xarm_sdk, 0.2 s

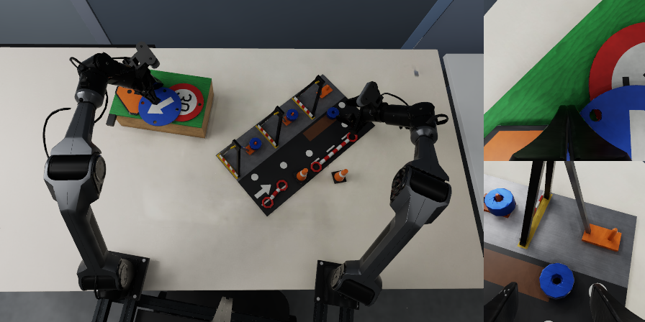R 510 -331 62, 36 64 -68, 86 -52 -4, 58. L 539 240 124, 34 -42 -84, -79 -61 -1, 0. Camera 43 -14 970, 30 0 -95, 4 -100 1
right.set_servo_cartesian([509.8, -330.8, 61.8, -176.8, -47.3, 56.5])
right.set_gripper_position(493)
left.set_servo_cartesian([538.6, 240.0, 123.6, -179.2, -32.9, -52.5])
left.set_gripper_position(0)

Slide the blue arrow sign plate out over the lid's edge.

right.set_servo_cartesian([507.9, -336.8, 55.3, -178.1, -47.8, 59.6])
right.set_gripper_position(494)
left.set_servo_cartesian([526.9, 235.7, 123.5, -179.8, -32.0, -55.3])
